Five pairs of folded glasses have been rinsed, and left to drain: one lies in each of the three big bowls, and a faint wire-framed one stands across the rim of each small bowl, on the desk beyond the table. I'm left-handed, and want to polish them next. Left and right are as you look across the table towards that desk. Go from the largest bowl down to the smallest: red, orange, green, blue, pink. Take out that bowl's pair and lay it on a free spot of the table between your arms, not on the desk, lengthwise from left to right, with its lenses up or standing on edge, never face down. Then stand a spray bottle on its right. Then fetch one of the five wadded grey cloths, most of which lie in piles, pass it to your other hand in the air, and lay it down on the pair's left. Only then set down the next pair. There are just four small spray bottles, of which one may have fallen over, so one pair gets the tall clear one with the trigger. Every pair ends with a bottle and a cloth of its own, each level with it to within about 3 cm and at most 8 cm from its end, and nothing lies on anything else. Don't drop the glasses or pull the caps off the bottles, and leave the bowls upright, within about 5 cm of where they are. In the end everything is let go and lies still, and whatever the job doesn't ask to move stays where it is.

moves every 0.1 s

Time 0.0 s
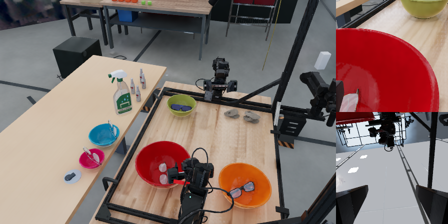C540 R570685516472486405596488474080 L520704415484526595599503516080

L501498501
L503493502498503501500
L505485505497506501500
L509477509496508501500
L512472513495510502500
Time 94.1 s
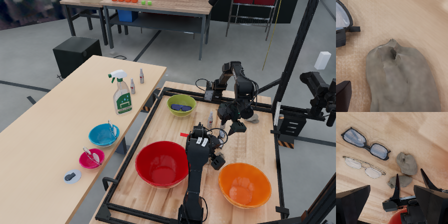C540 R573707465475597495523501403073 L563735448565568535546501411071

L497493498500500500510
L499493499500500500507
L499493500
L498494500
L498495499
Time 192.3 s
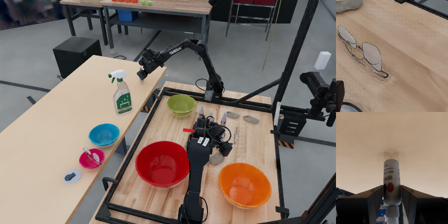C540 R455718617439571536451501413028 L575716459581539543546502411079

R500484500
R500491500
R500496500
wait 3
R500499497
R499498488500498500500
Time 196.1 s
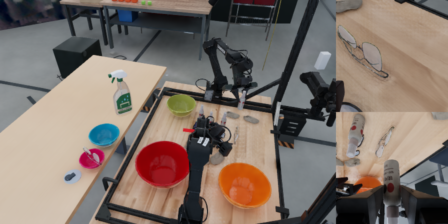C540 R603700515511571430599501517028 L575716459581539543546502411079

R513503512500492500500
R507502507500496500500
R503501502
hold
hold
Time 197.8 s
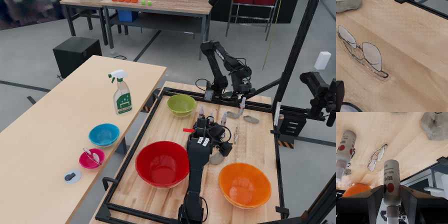C540 R606714518514571431598501522028 L575716459581539543546502411079

R500514499
R500514499
R500515500
R500513500
R501513500
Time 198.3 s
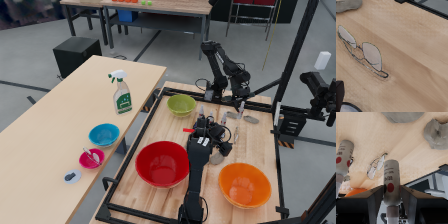C540 R606721518514571431598501522028 L575716459581539543546502411079

R501514500
R501515500
R500515500
R500515500
R500515500
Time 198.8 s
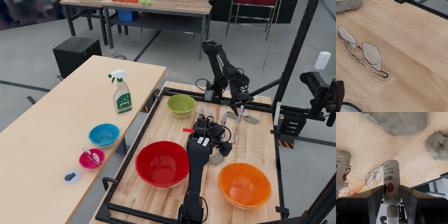C540 R606728518514571431598501522028 L575716459581539543546502411079

R500513499
R500511500
R500509500
R500507500
R500504500
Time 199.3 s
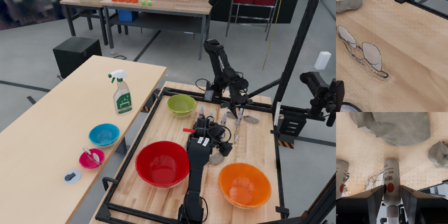C540 R606733518514571431598501522028 L575716459581539543546502411079

R500502500500499500526
R500501500500499500526
R501500500500500500518
hold
hold
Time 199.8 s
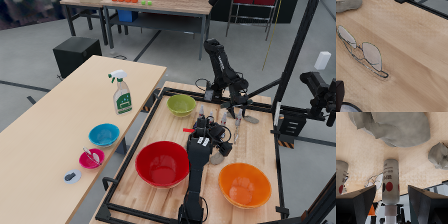C540 R606733518515571431598501522052 L575716459581539543546502411079

hold
hold
R499497502
R499495505
R498493508
R498490510
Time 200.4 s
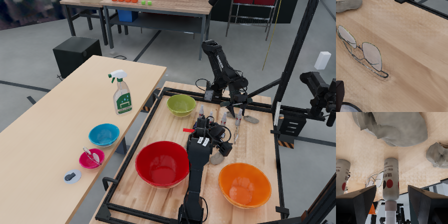C540 R605731520515571431597501522052 L575716459581539543546502411079

R497489510
R498489510
R498489510
R497489510
R498494506
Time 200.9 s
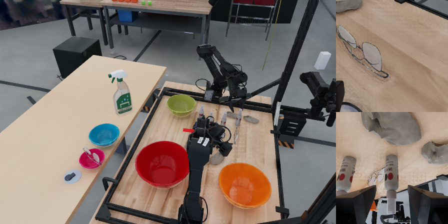C540 R604726525515571431597502522052 L575716459581539543546502411079

R498493506501500500527
R498491509501500500527
R497489511501500501516
R498489510
R498489510
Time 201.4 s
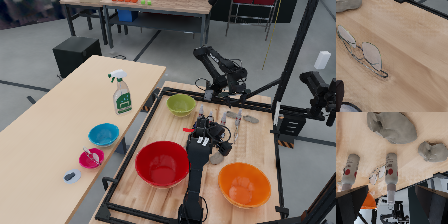C540 R603721529514572432597502522078 L575716459581539543546502411079

R498491509
R498495505
R499498501
hold
hold
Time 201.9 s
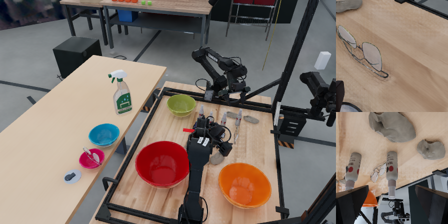C540 R603719531514571431598501522078 L575716459581539543546502411079

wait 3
R501500501502501499500
R502499501503503498500
R502499500503504497500
R502499500504506496500
R502498500506508494500
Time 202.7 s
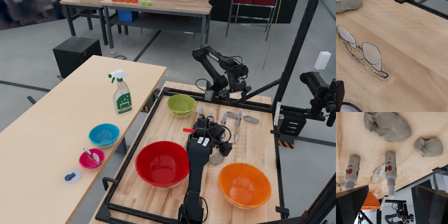C540 R604718531514573433599496516078 L575716459581539543546502411079

R504497501507509493500
R504498501508510493500
R505498501508511493500
R505497500509513492500
R507497500510514491500
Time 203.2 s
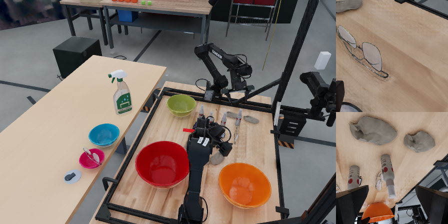C540 R606716531512580441598482496078 L575716459581539543546502411079

R507498499510515491500
R508498499510516491500
R508499499511518492500
R510499499512519492500
R510499498512520492500
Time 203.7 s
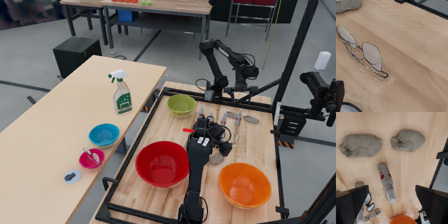C540 R611715530508588454589472463078 L575716459581539543546502411079

R511499497511521493500
R511501497511522494500
R511501497511523494500
R511503497512524494500
R512503496511525495500
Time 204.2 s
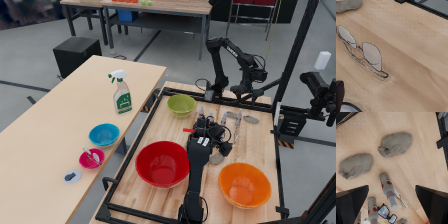C540 R617715528503595469564474427078 L575716459581539543546502411079

R513504496511525496500
R513505496510525498500
R513507496510525498500
R513507496509525499500
R513508496509526500500
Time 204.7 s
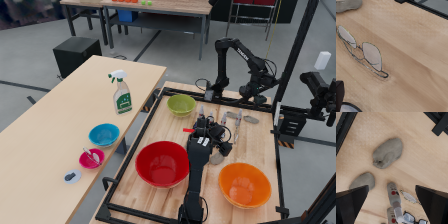C540 R623718525496599485525486404078 L575716459581539543546502411079

R512509497508525501500
R511509497508525502500
R512510497507524502500
R511511498507523503500
R510511498506522503500
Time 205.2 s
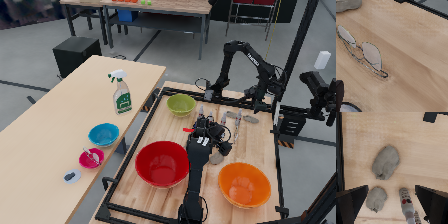C540 R629722522489599499485497401078 L575716459581539543546502411079

R509510498505521504500
R509511499504520504500
R508511499504519504500
R508511499504518504500
R507509499503516505500
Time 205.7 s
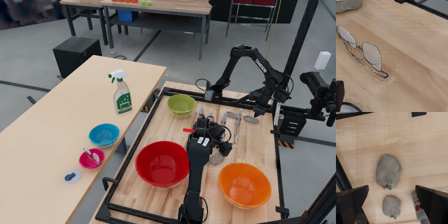C540 R633728521484598510454501411078 L575716459581539543546502411079

R506509500503514505500
R505508500502512504500
R504507500502510503500
R502506501502508502500
R502504500501506502500
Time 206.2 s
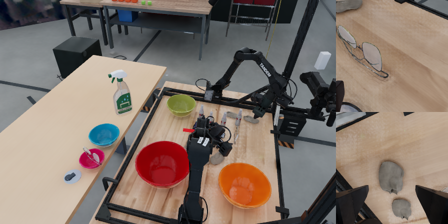C540 R635731521481597516439501421078 L575716459581539543546502411079

R501503500500503502500
hold
hold
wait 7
R499505502500498500500
R499511503500496500500
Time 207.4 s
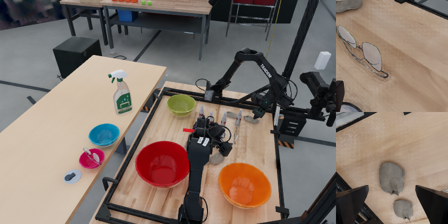C540 R634733521479597516439500421078 L575716459581539543546502411079

R498515504501495500500
R499515504500495500500
R498515504500495500500
R499515504500495500500
R499511503500496500500
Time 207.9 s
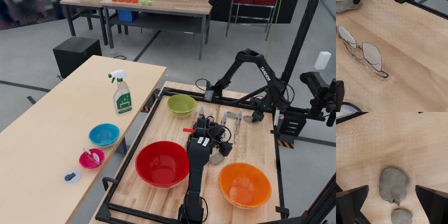C540 R634740523479597514446500416078 L575716459581539543546502411079

R498509502
R498509502
R499508502
R499506501
R499503501500500500494
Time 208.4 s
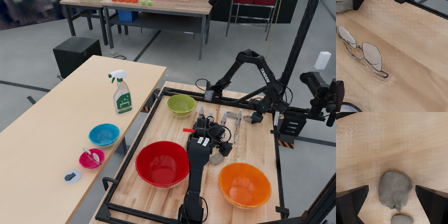C540 R634743524478597514447500415077 L575716459581539543546502411079

R500501500500500500494
R500500500500500500488
R500500500500500500488
R500501500500500500488
R500500500500500500488
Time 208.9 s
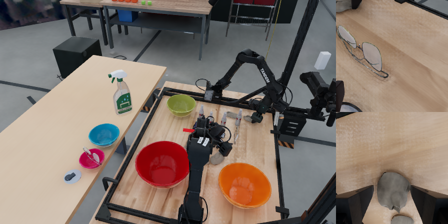C540 R634743524478597514447500415059 L575716459581539543546502411079

R499500500500500500488
R499500500500500500488
R500500500500500500488
R500500500500500500488
R500500500500500500494
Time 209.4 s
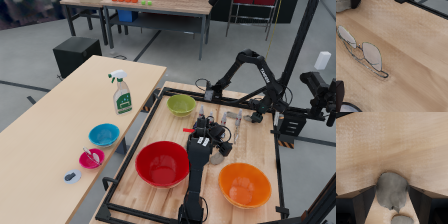C540 R633743524478597514447500415053 L575716459581539543546502411079

R500500500500500500494
R501497500500500500494
R501494500500500500504
R502489499
R503486498
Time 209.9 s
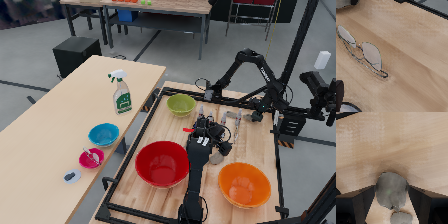C540 R634741523478597514447500415053 L575716459581539543546502411079

R503485498
R502487499
R503486499
R503485498
R503485498
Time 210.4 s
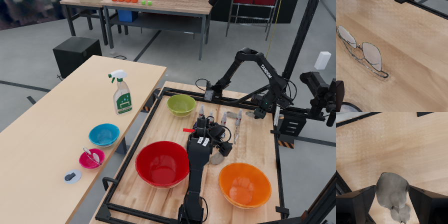C540 R635734522478597514447500415053 L575716459581539543546502411079

R503486498
R502492500
R501498500
hold
hold
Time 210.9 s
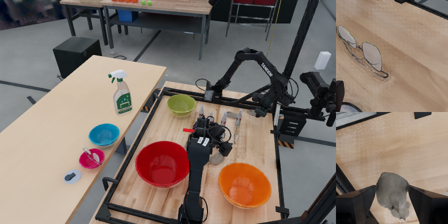C540 R636731522478597514447500415053 L575716459581539543546502411079

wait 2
R500499499
R499500496500499499500
R498499492500496499500
R497499488500493498500
R496499483500491498500
R493499479500490498500
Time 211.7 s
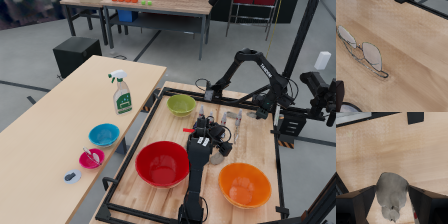C540 R635731517480597512455502411053 L575716459581539543546502411079

R492498477499489498500
R490498475499488497500
R489498472499486497500
R486498470499485498500
R483497469498484499500
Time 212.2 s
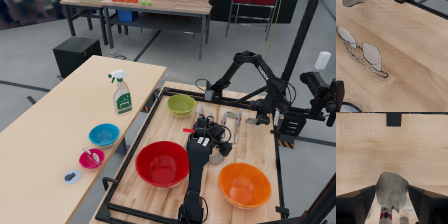C540 R629730504482598507477502403053 L575716459581539543546502411079

R481496469498483499500
R479496468498483499500
R477497468499483500500
R475496469499483501500
R474496470498483501500
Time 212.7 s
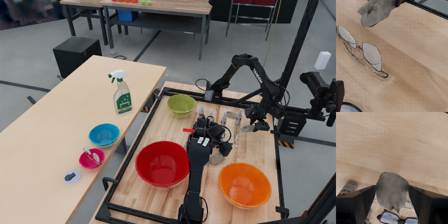C540 R618728489482598500505501400053 L575716459581539543546502411079

R473496472498483501500
R472496473499484502500
R471495475499485503500
R471495477499486503500
R473496481499487503500
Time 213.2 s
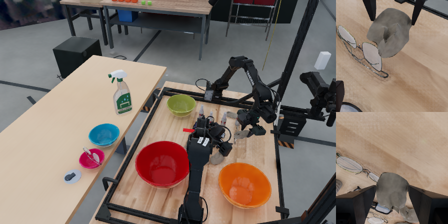C540 R604726477480598493531500405053 L575716459581539543546502411079

R475496483499488503500
R477496485499489503500
R480497488500491503500
R484498490500493502500
R488498493500495502500
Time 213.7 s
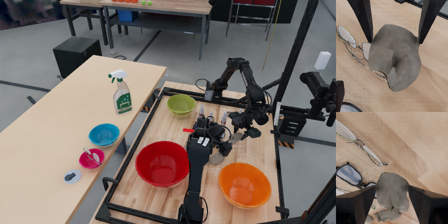C540 R593725472478597490545501411053 L575716459581539543546502411079

R494499496500497501500
R498499499
hold
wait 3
L504502503
L510503507
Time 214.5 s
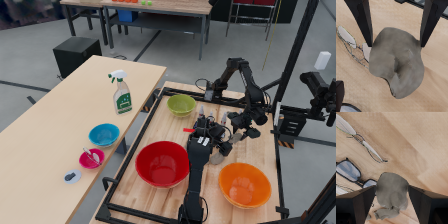C540 R593725471477597489547501412053 L576717460581539543546502411079

L512505509
L511506509
L507504506
L508503506
L510504507
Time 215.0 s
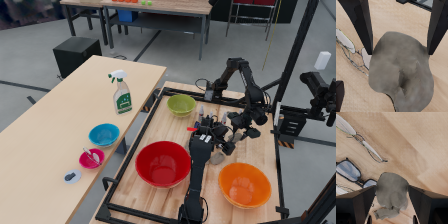C540 R593725471477597489547501412053 L580719463581539543546502411079

L512505507
L511506508
L508504505
L506503504
L507503504
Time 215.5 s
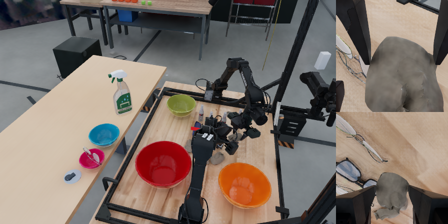C540 R593725471477597489547501412053 L585722466581539543546502411079

L506503504
L505502503
L503501502500500500494
L500500501500500500494
L500500500500500500488
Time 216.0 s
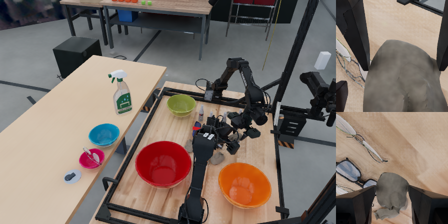C540 R593725471477597489547501412053 L587722467581539543546503411073

L500501500500500500488
L500501500499500500488
L500501500499500500488
L500500500500500500488
L500500500500500500488
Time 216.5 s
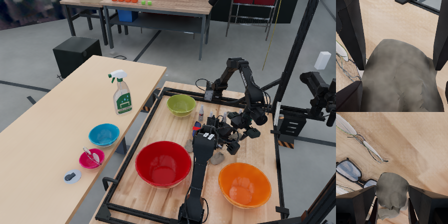C540 R592725471477597490547502412053 L587723466582539542545502411054

L500500500500499500488
L500499501500499500488
L500500500500500500494
L499500500500500500494
R500500499500500500521 L500500500500500500494
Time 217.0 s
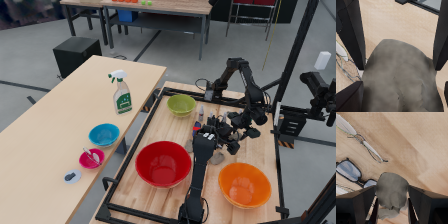C540 R592725471477597490547502412056 L587723466582539542545502411054

R500500500500500500521 L500500501500500500504
R500500500500500500514
hold
hold
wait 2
R501495501 L500501497499498501500
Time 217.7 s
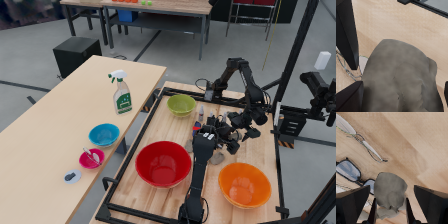C540 R593725471477597489547501412073 L587723467581540543546502411054

R502489501 L501502496498496502500
R503485501 L501502496498495502500
R503484502 L501501496498495502500
R502485501 L501502495498495502500
R503485502 L501502495498495502500
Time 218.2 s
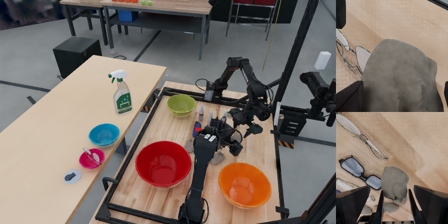C540 R594718472477597490547501412073 L587724464576544548553501415054

R501489501 L501501497499497501500
R502489501 L501501497499497501500
R501487500 L501502496498495502500
R501485501 L500502496498494502500
R502485501 L500502496498495502500
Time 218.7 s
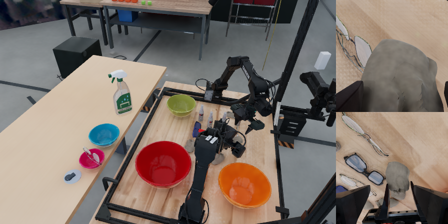C540 R595711472477597489547501412073 L588725462571548552559500419054

R502485501 L501503495498496502500
R501484501 L501502496498495502500
R501489500 L501502498498496501500
R500496500 L501505495497493503500
L502508492495489505500
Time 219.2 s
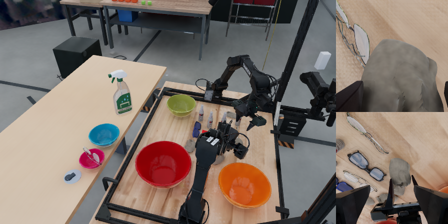C540 R595706472477597489547501412073 L589726460563554556566500425054

L502507492496490504500
L501507494496490504500
L500510494495489504500
L501509495496491504500
L500509497496490504500
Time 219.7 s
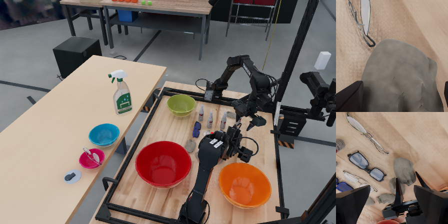C540 R595707473477597489547501412073 L589731457549562561578500437054

L500512497495488505500
L500510498496490504500
L500508499498495502500
L500507500
L500506500
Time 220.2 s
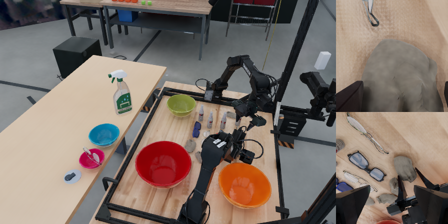C540 R595707473477597489547501412073 L589735456539567563584502446054

L500504500
L500502500500500500516
L499502500500500500516
L499501501500500500512
hold
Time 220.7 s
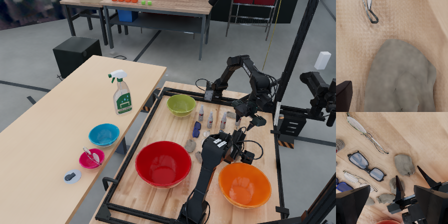C540 R595707472477597489547501412073 L589736456539567563584502446068

hold
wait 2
L500496500
L500493499
L499489499
L499488499
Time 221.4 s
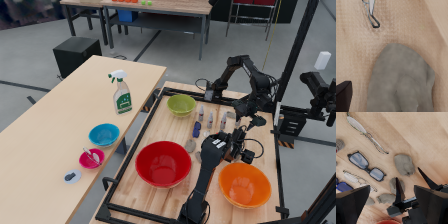C540 R595707472477597489547501412073 L589733456539567563584502446069

L500487499
L500489500
L500490500
L500491499
L500493499
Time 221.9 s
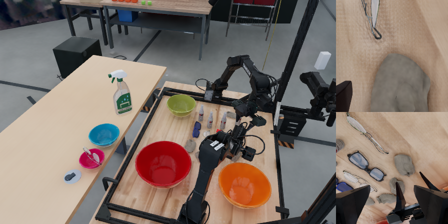C540 R595707472477597489547501412073 L589728455539567563584502446069

L500494500
L500493500
L500493500
L500495500
L500495500
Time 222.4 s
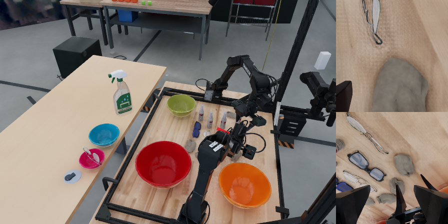C540 R595707472477597489547501412073 L589726456539567563584502446069

L500495500
L500495500
L500496500
L500496500
L500496500
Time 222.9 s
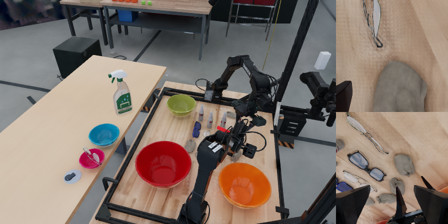C540 R595707472477597489547501412073 L589724456539567563584502446069

L500495500
L500496499
L500495500
L501495500
L500496500
